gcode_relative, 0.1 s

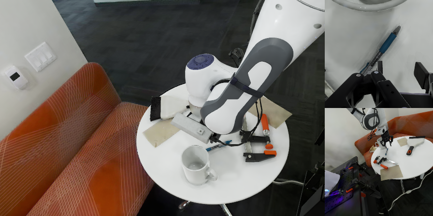R 571 146 54, 0 0 -100, 99 -16 0, 52. Camera 365 530 707, 49 -49 -72, -83 -52 -20

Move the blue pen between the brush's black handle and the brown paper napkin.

G91 G1 X-3.6 Y0.8 Z-1.4 A0.1 B0.2 C-3.9 S52.0
